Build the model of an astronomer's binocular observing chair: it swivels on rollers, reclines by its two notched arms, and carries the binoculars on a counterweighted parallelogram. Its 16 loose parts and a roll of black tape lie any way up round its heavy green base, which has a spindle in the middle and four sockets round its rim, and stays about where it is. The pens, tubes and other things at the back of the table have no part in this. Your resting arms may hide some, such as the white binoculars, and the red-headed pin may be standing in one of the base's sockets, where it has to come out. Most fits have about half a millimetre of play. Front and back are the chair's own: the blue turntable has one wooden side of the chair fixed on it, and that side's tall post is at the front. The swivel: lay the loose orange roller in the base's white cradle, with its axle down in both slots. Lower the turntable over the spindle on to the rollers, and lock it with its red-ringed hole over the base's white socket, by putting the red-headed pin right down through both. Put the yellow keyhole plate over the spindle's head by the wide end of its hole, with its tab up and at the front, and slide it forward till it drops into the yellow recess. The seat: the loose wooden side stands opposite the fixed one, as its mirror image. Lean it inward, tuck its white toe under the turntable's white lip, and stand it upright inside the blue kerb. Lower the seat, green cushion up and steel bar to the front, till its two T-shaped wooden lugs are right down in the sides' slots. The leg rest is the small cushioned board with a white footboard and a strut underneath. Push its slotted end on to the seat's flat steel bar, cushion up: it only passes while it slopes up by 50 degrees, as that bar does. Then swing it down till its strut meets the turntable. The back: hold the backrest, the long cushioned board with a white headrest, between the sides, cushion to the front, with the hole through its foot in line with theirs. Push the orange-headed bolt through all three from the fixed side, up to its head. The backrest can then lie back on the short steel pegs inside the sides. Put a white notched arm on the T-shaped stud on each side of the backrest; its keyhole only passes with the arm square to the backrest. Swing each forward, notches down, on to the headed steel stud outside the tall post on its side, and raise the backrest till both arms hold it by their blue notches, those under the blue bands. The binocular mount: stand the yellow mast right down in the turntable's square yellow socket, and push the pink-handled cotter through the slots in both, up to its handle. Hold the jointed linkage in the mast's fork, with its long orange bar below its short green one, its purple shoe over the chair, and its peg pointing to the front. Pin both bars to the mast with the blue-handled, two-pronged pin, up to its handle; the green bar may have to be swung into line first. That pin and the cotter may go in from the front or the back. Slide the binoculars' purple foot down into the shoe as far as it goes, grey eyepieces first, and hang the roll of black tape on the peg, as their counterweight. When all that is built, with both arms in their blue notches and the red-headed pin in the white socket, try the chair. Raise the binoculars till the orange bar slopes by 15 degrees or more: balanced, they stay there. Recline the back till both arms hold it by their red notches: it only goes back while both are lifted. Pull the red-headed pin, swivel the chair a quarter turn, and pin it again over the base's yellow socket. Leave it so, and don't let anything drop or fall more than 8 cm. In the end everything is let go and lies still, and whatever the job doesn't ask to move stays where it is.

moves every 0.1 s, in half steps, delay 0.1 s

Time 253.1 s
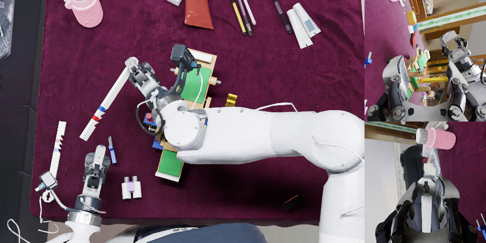C577 R473770352446544572540589476032e574704288 L452783303517505598522402501069e382737212

R570490522436484505490
R580490528436488505490
R598504520436492507490
R610510515439494511490
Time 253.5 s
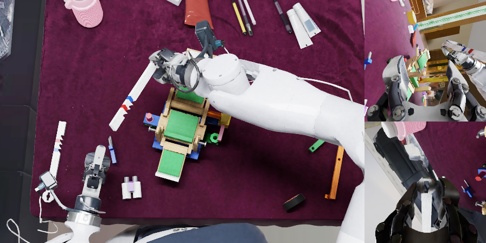C577 R488771353437569536543569442031e587700285 L452783303517505598522402501069e382737212

R623524506441500513490
R627534502443506515490
R618542498444512523490
R612546499442516529490
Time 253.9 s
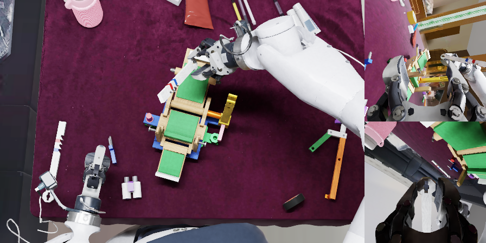C577 R511776352428569506535545418031e594706283 L452783303517505598522402501069e382737212

R596548496449524534490
R580548498455534538490
R547540484481544540490
R520532478505554536490e603526430
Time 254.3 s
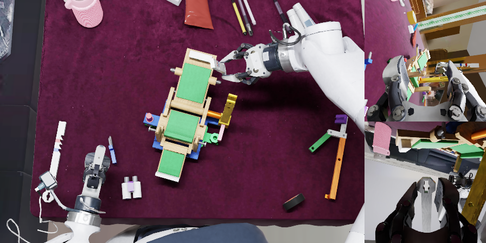C577 R527784352413549509505527404031e601717279 L452783303517505598522402501069e382737212

R496548470512546529490e572534442
R486580473512536521490
R491602489505520512490
R496602500498506504490
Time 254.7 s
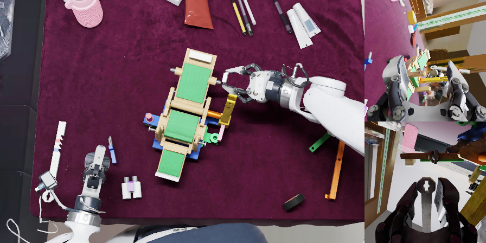C577 R526794349413534535476534409031e611724271 L452783303517505598522402501069e382737212

R499560510
R502522504
hold
hold
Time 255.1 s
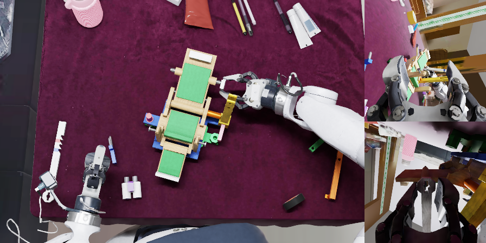C577 R526804350413533536474533409031e607731273 L452783303517505598522402501069e382737212

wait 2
R502496502
R502496502
R502496502
R498496502
R496498502
R494498502
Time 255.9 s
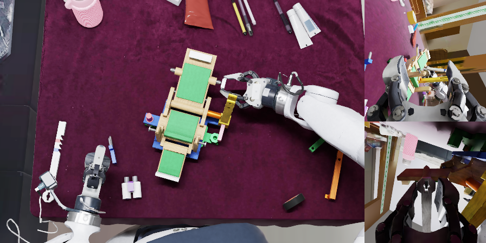C577 R526804350413533537474533409031e607731273 L452783303517505598522402501069e382737212

R492500503
R492500503
R490500503
R490502501
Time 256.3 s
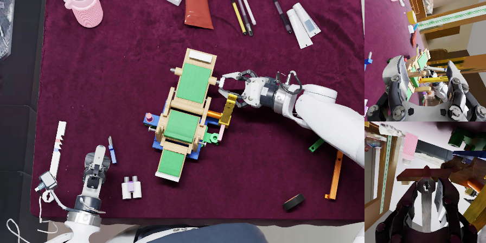C577 R525804351413533537474533409031e606731273 L452783303517505598522402501069e382737212

R490502501
R490500503
R490500503
R488500503
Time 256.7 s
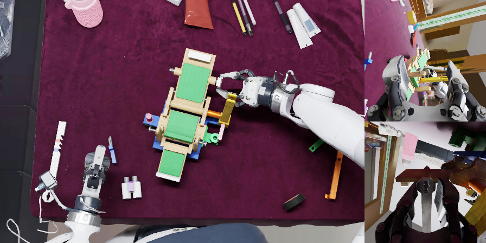C577 R524804351413533536474533409031e605731274 L452783303517505598522402501069e382737212

R490500503
R490500503
R490500503
R492500501
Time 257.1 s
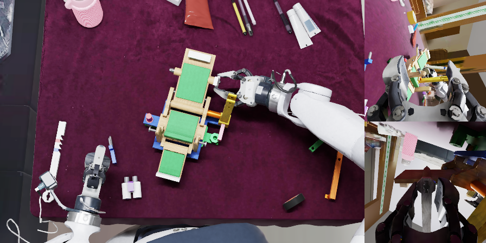C577 R522804351413533536475533409031e605731274 L452783303517505598522402501069e382737212

R496500500
hold
hold
hold
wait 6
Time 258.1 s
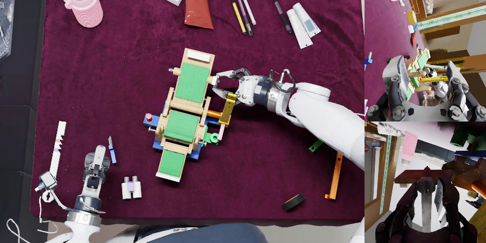C577 R521804352413533537474533409031e604732274 L452783303517505598522402501069e382737212

hold
R500500500516498497490
R500498500531496491490
R500500498535496491490
R502500498535498491490
R502500498535500491490
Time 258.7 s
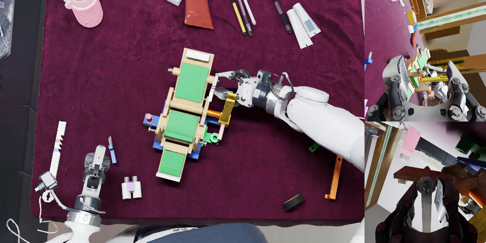C577 R521803352414530542479553418031e604732274 L452783303517505598522402501069e382737212

R502500498535500491490
R504500498536500493490
R504500498536500493490
R504502498535500491490
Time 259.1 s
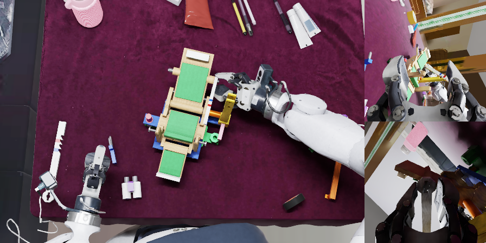C577 R521803352415522548482574435031e605734273 L452783303517505598522402501069e382737212

R502504498535500489490
R504504498535500491490
R504504498535500491490
R504506498519500492490
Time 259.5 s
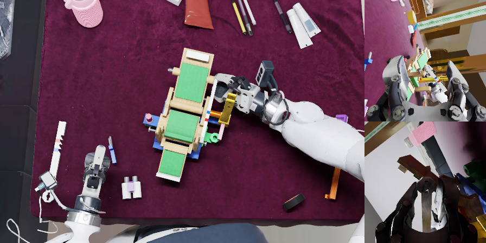C577 R521802352417514553487589457031e604736273 L452783303517505598522402501069e382737212

R504504500
hold
hold
hold
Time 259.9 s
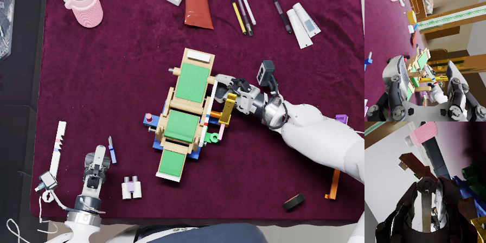C577 R521803352417513554489592461031e603736273 L452783303517505598522402501069e382737212

R502500500508500499490
R502500500516502497490
R502504500520502494490
R502502500518500495490
R502504500518500495490
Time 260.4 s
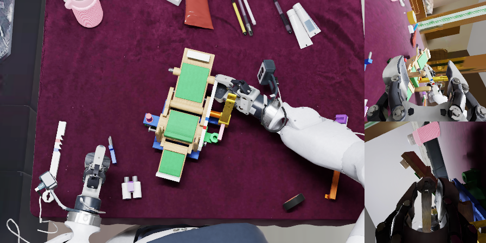C577 R521802352417509556491595472031e602737274 L452783303517505598522402501069e382737212

R502502500520500494490
R502504500512500497490
R502504500e504510494
Re505506494
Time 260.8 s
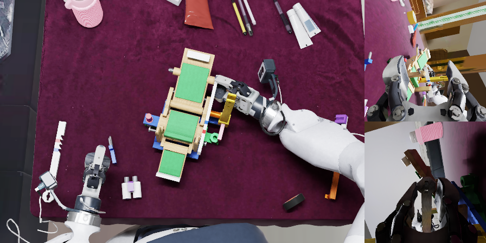C577 R521802351417505556494598481031e601739274 L452783303517505598522402501069e382737212

hold
hold
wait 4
R502500502500500500514
R500500502500500500512
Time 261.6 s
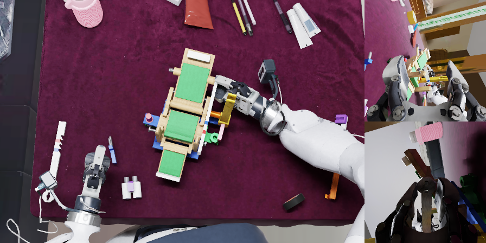C577 R521803351417505556494598481032e601739273 L452783303517505598522402501069e382737212

R500500502500502500510
hold
hold
hold
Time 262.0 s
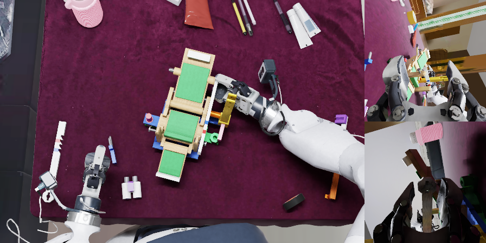C577 R521803352418505557493598481042e601739273 L452783303517505598522402501069e382737212

hold
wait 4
R523498484 L520500520488498501463
R546496470 L539500539476498502463
R569484462504504494500 L563482561472500498475
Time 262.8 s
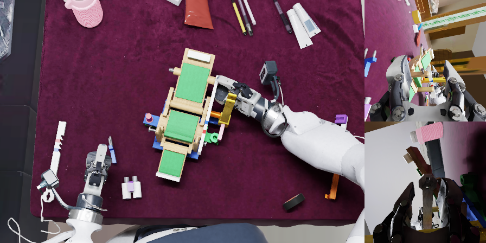C577 R524802350418505557493598482042e604738272 L454785305516513598524403509049e383739213

R573470458507508487500 L572480570468500501493
R568434472518518472500e586426445 L583472582464498499500
R559406483525526462500e587414431 L587472587460498499500
R546388496529530464500 L592466593460498499500e603586606
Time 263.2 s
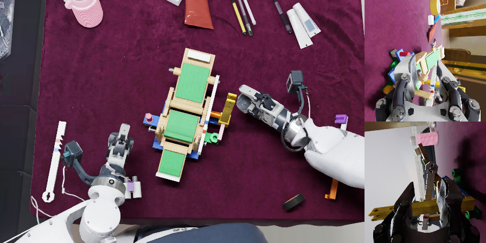C577 R538795343425513565509599491042e617728264 L468786318515542590526411538033e392750222

R534398495527526466500 L588468597462496499500e621570627
R516442495515512483500 L588470599462498501500
R502476498 L586476597458498501500
L586478595458496499500
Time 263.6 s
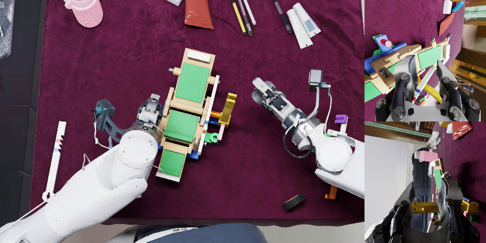C577 R544780343438515577527596503042e627717254 L485784334513569571526429565033e415762246

L582476598460496503500
L582482596458498505500e591386655
L582486594456498506500e597358639
L559504584469496509500
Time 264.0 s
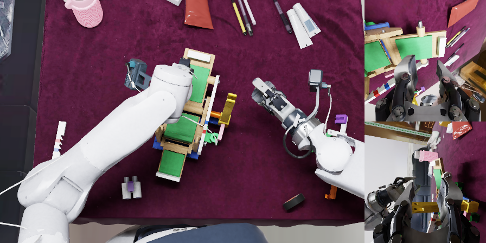C577 R544780343437515577526596503042e627717254 L503783351513589544525455585033e436749274

L542520571479496508500
L517524537488498505500e543432533
L495504518
L496500502
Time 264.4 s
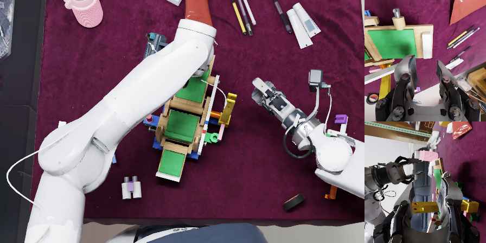C577 R544780343437515577526596503042e627717254 L511785362509594531525467591033e449730287

hold
hold
hold
hold
